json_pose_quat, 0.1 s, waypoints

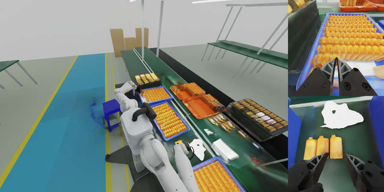R 340 -223 35, 47 3 -88, -14 -99 -10, 47. L 364 673 92, 70 -10 -71, -15 -99 0, 5. Camera -131 -337 1024, 34 67 -67, 89 -45 0
{"right": {"position": [0.340, -0.223, 0.035], "rotation": [0.033, -0.967, 0.079, -0.240], "gripper": 0.047}, "left": {"position": [0.364, 0.673, 0.092], "rotation": [0.028, 0.922, -0.067, 0.381], "gripper": 0.005}}

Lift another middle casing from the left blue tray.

{"right": {"position": [0.341, -0.224, 0.049], "rotation": [0.032, -0.966, 0.077, -0.245]}, "left": {"position": [0.365, 0.673, 0.106], "rotation": [0.030, 0.921, -0.070, 0.381], "gripper": 0.000}}
